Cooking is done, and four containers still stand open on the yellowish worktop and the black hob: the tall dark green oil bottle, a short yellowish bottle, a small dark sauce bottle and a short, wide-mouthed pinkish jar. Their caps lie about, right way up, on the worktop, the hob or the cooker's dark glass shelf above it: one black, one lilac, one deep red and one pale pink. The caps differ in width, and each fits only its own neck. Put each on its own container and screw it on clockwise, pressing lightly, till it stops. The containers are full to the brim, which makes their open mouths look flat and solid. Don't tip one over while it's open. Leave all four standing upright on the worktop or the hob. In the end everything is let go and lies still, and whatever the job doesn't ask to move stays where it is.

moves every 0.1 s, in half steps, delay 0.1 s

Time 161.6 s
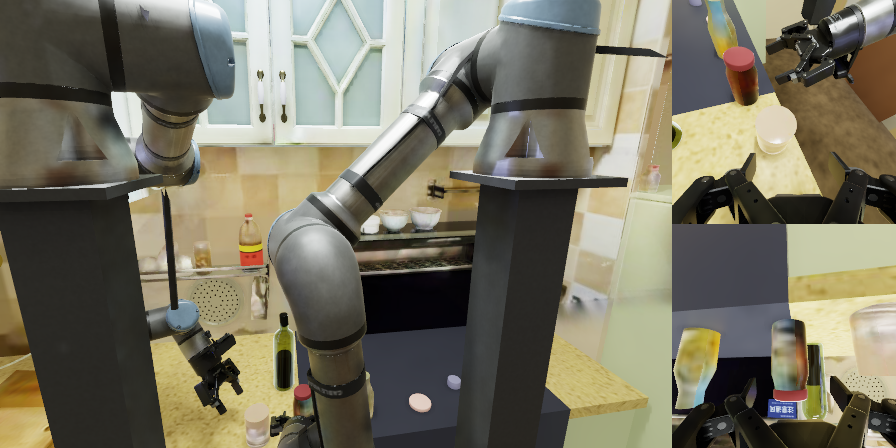C513 R476681440496541591400500496088 L430676439557579475478485404087

L501508496501496494500
L503530484501484480500
L507558473505466460500
L512580465508446439500
L518592466517426424500
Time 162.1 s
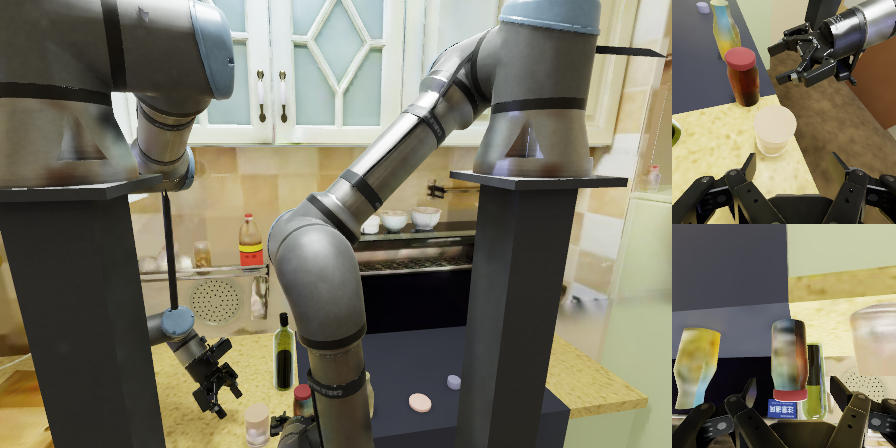C513 R476681440496541591400500496088 L431679437564574479483487402087

L520588479524412419500
L517576495529404422500
L511558508531406434500
L506538515527422450500
L500522514517446468500
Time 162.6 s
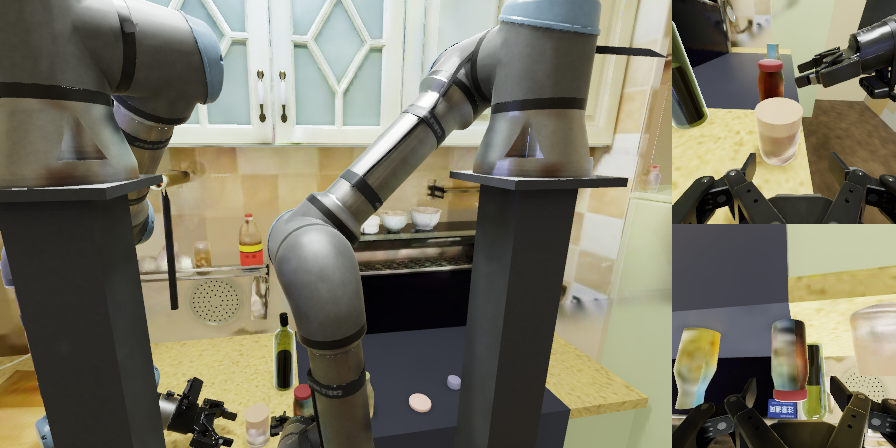C513 R476681440496541591400500496088 L433692434588543519523497403087

L498512510511468482500
L499506506506482491500
L499502504503492496500
hold
hold
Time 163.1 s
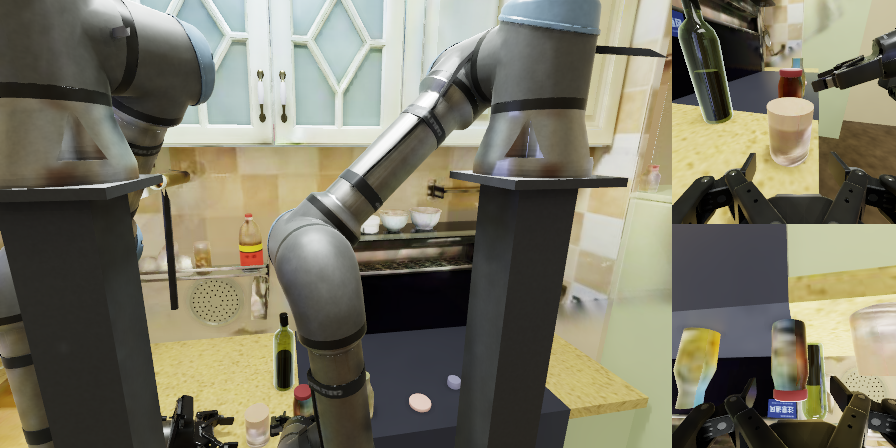C513 R476681440496541591400500496088 L434694435587532538540500408087

R496482513500504498500
R485436550503512492500
R480370606507524483500
R486302666508536475500
R491324649508532477500
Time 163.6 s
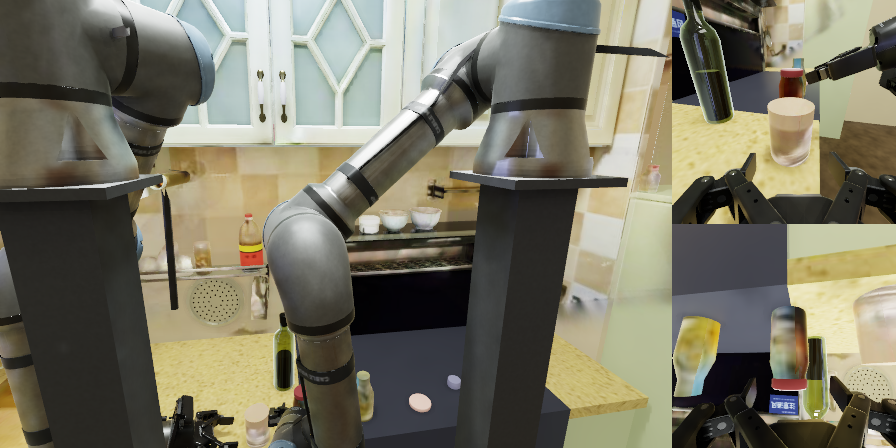C513 R474674445502540592400503500088 L433694435587532538541500409087

R515292679507536473500
R520346635505526481500
R538334646504528478500
R542356627503524482500
R535392595502518486500
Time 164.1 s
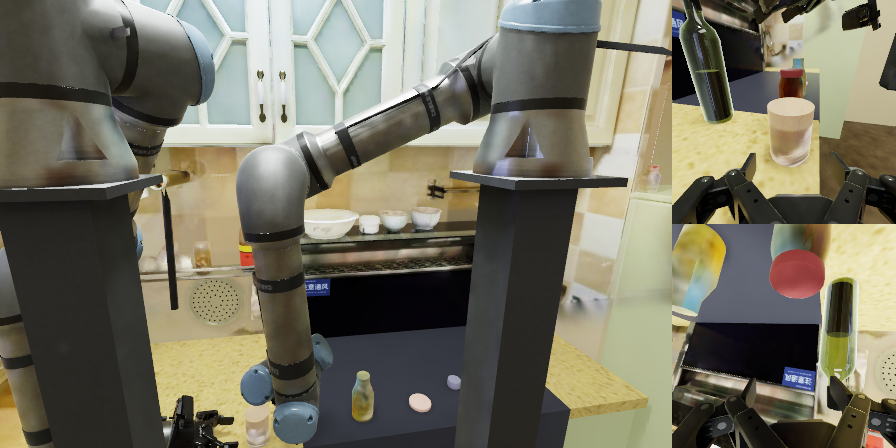C513 R476645470523535591403516518088 L434694435587532538541500409087

R524428563501512492500
R512460535501506496500
R505480517
R503490509
R499494504
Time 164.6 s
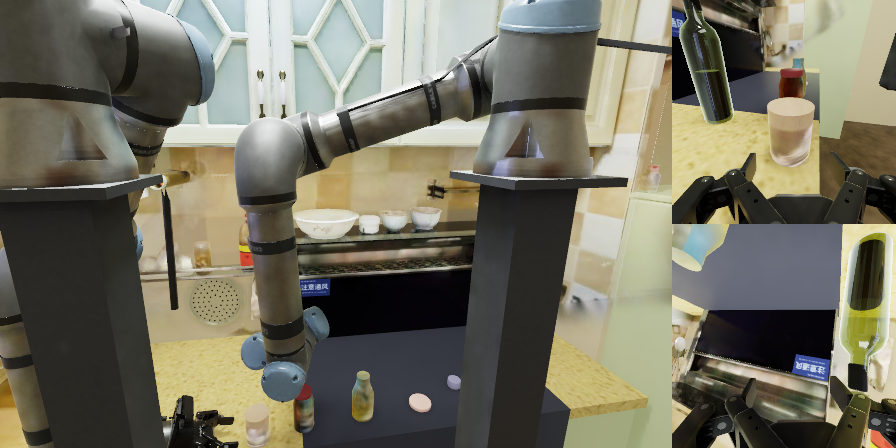C513 R479637478529534590405520523088 L434694435587532538541500409087

hold
R509504506498504500500
R542520517490512500500
R590544533480524501500
R646572547465538502500
R702602552453552504500
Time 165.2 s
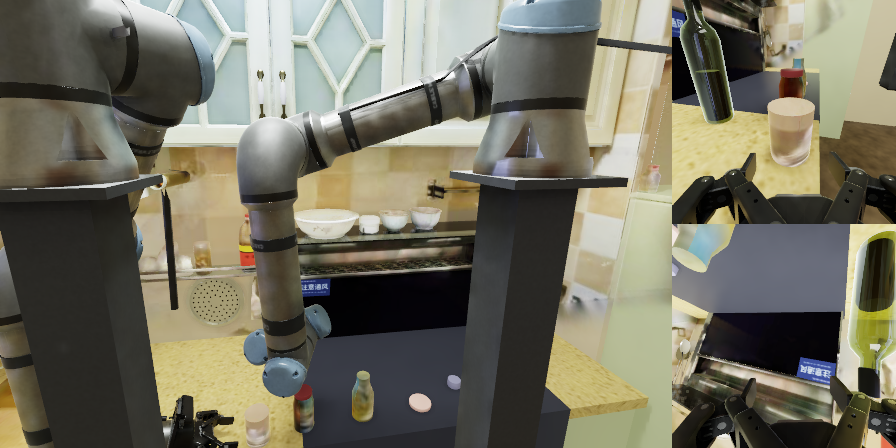C513 R486639480534538586406521528088 L433694435587532538541500409087

R749628548439562510500
R705606532450550510500
R720618517442554517500
R728626498437554526500
R682602492447544524500
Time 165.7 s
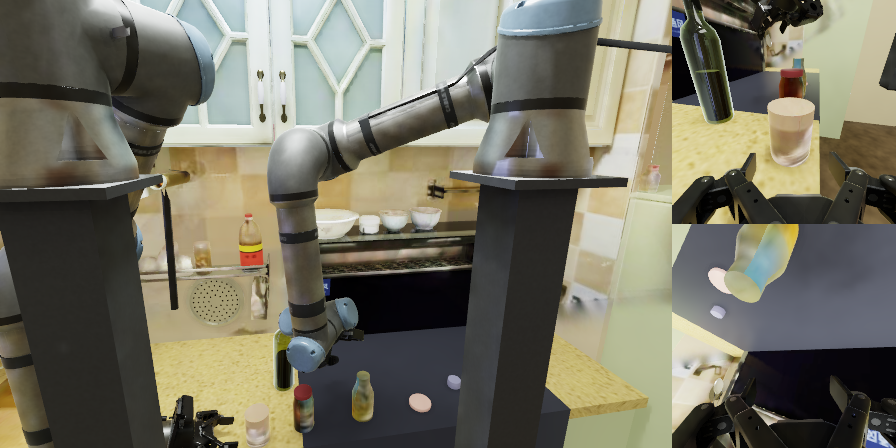C513 R515654486552559562415526545088 L433694435587532538541500409087

R693612476441546535500
R689612461440546545500
R691616447439548559500
R681610437442548569500
R659594435451544577500
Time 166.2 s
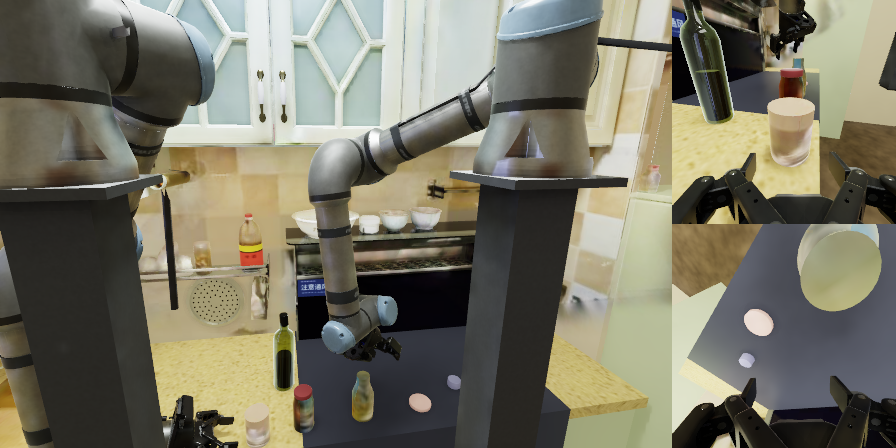C513 R545672483549583526423527558088 L433694435587532538541500409087

R632574439460536579500
R606552447473530577500
R582534457484524568500
R562518468492518558500
R542510477497512542500
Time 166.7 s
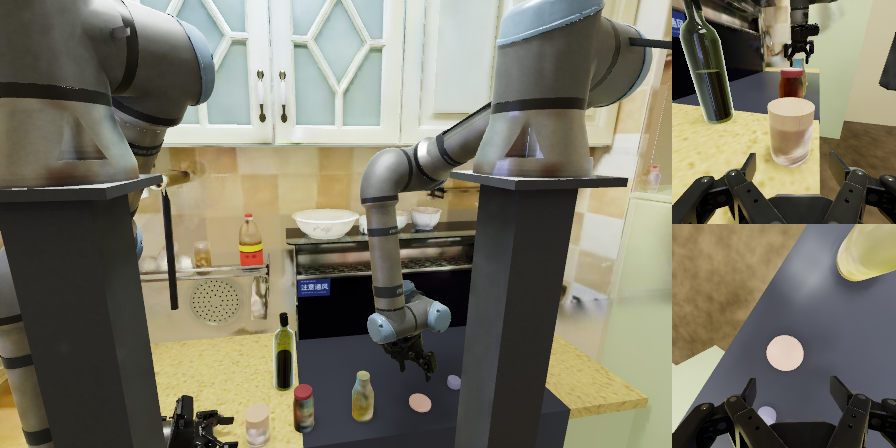C513 R565682475515599501427511568088 L433694435587532538541500409087

R527504484499508528500
R516502490499504516500
R509502493501502508500
R505502497
R503502496
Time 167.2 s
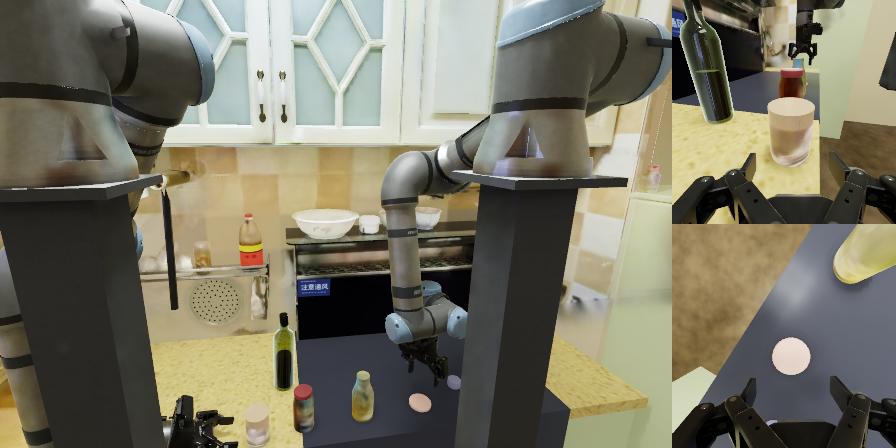C513 R569683473501600500429501571088 L433694435587532538541500409087

hold
hold
R498514498
R496548499
R492590501
R488626498
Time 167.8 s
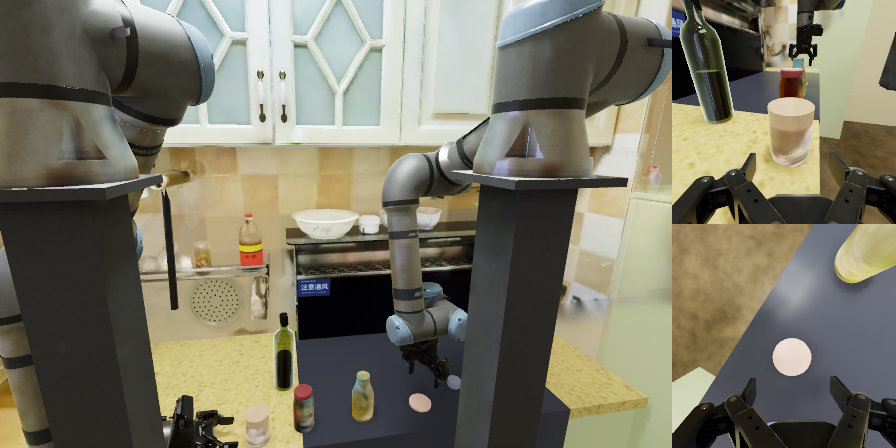C513 R569685472500600500430500571088 L433694435587532538541500409087

R487638496
R489620494
R493584495
R495552495
R497526495
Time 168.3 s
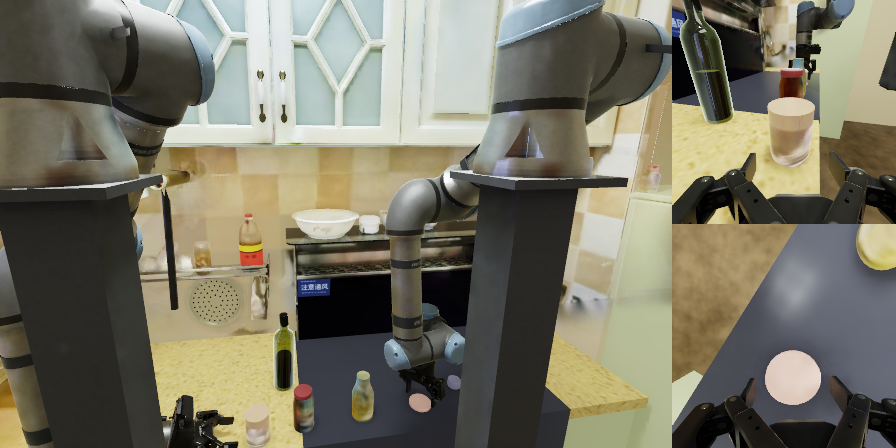C513 R568702472500600500430500571088 L433694435587532538541500409087

R498514498
R498506498
hold
hold
hold
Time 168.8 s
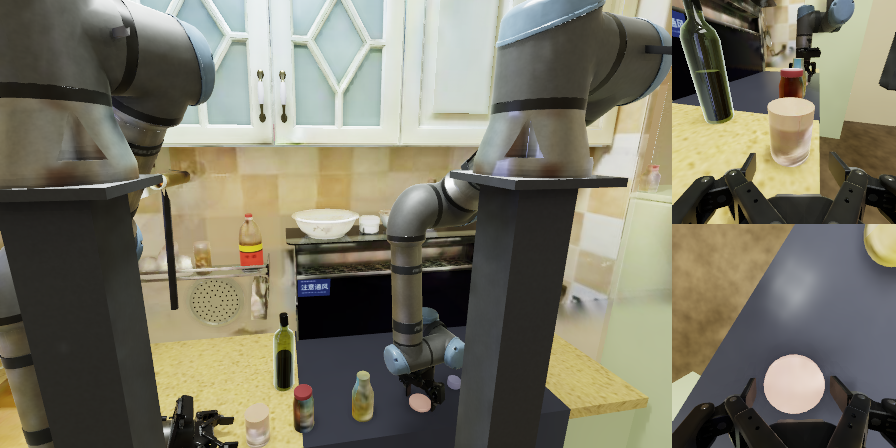C513 R568705472500600500430500571088 L433694435587532538541500409087

R498500500500500500478
R498498500500500500478
R498496500500500500478
R500496500
R500492500500500500485
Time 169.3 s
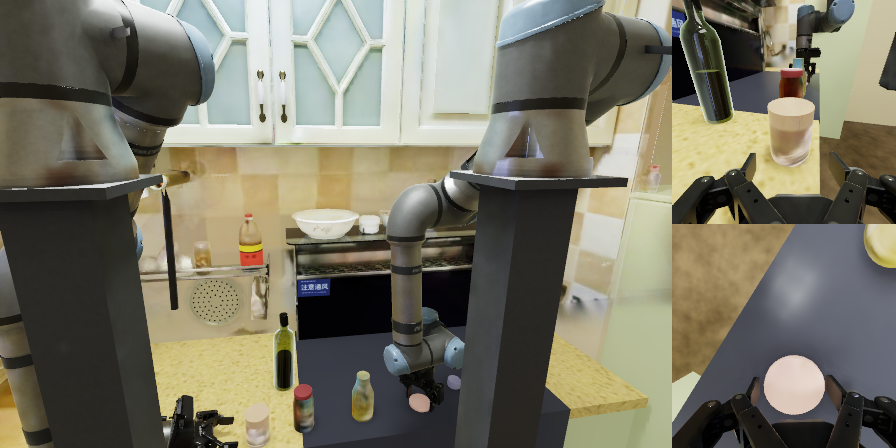C513 R567705471500600500430500571075 L433694435587532538541500409087

R499488504
R499476504500500500460
R499464504500500500460
R486422502500492500460
R474382500500484502490
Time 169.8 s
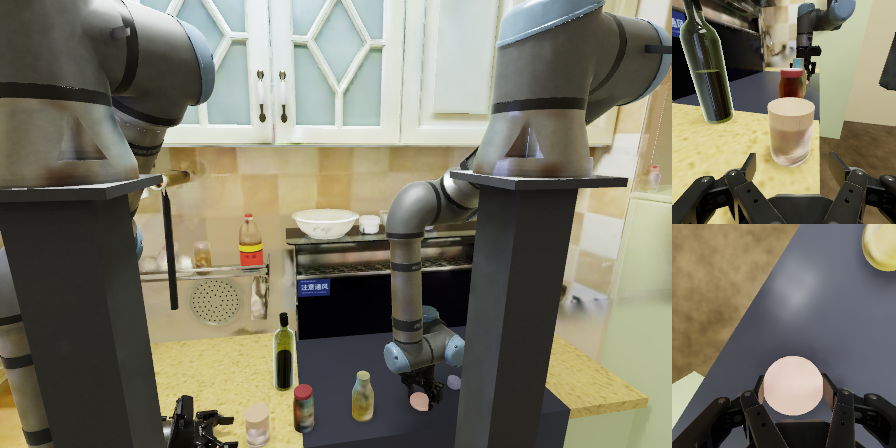C513 R568702471500600500430500571069 L433694435587532538541500409087

R452350496500470502490
R434330493500458502490
R444364493500464500490
R437362491500460500490
R433358491502456500490
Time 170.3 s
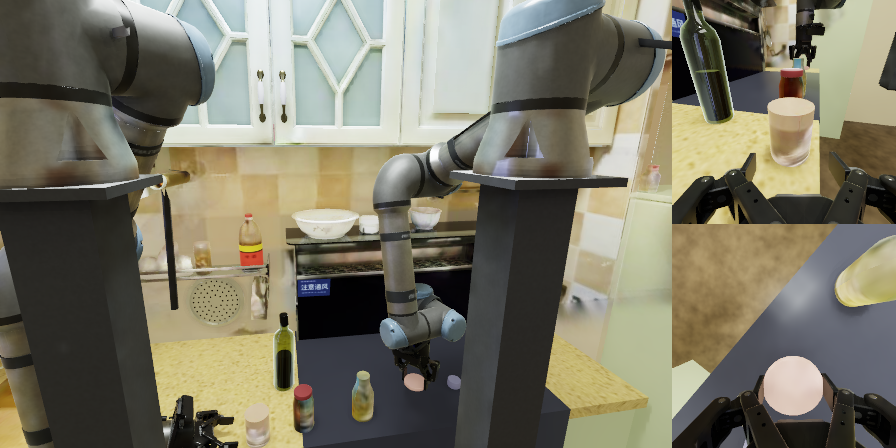C513 R561683470500600499420500560069 L433694435587532538541500409087

R425344489502452500490
R439374492502460500490
R437366491500458500490
R433358491500456500490
R425344489500452500490
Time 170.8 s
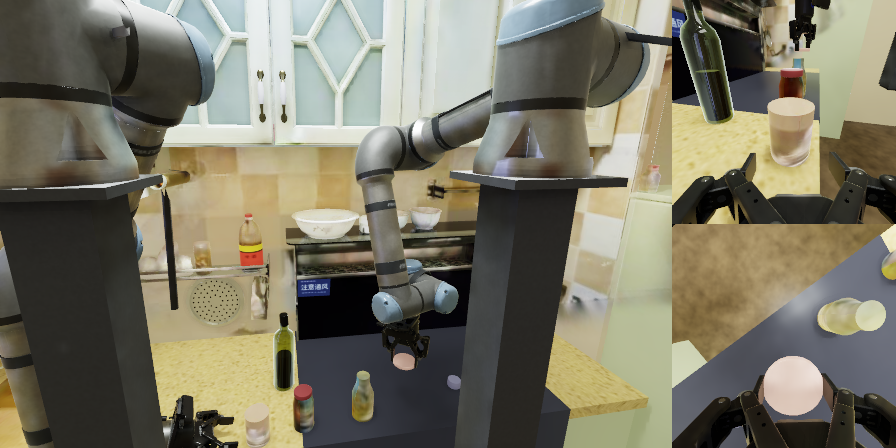C513 R551663468500600500409500541069 L433694435587532538541500409087

R439374492500460500490
R457410493502472500490
R474446496502484500490
R486472500502492500490
R494486501
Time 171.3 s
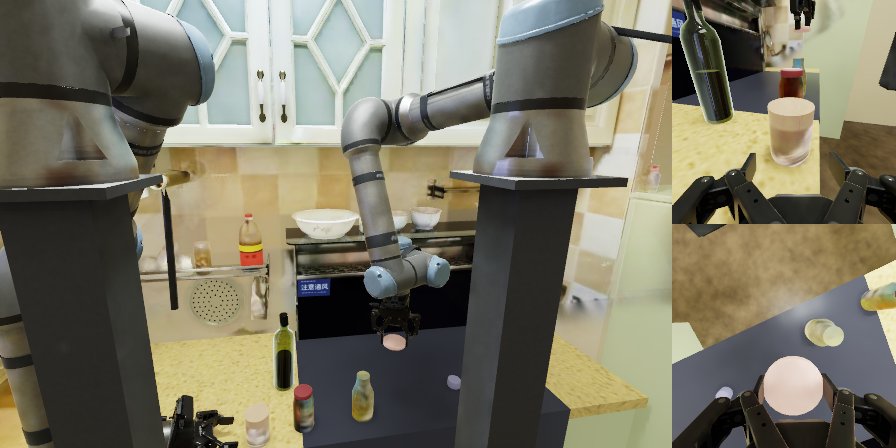C513 R543646467500600500403500524069 L433694435587532538541500409087

R495492503
R497496504
R497496504
R499496504
R499496504
R499498504
R499498504
R499498504
R499498504
R499498504
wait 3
R485506504500498500490
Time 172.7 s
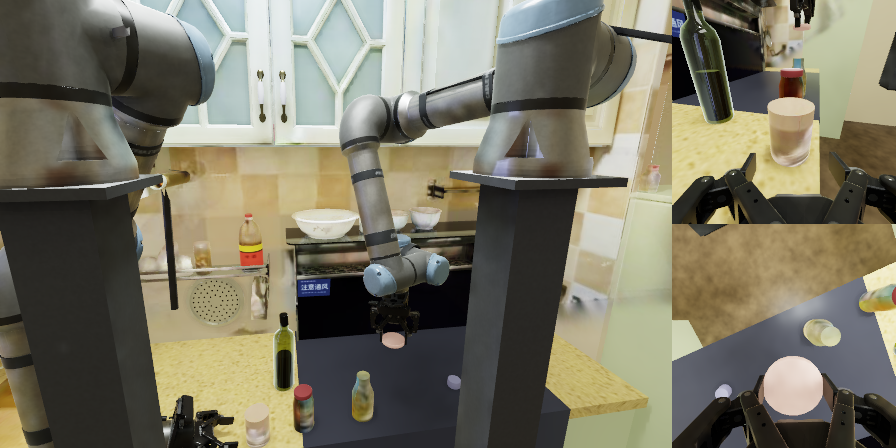C513 R543645467500600500403500523069 L433694435587532538541500409087

R445524511500494500490
R385548521500486500490
R312576523498478500490
R242598513498470500490
R280582506498474500490
